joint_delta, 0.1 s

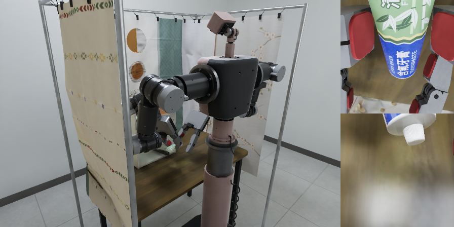R joints -86 97 90 -97 34 99 -85, 298 7 124, 0 65 -76, 100 0 0, 106. L joints -102 -89 -84 114 -35 -115 52, 291 72 158, 4 -49 -87, 98 19 -6, 37. Camera -596 848 805, 72 -60 -34, -64 -77 0

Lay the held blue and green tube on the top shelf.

L539494472422494575619499
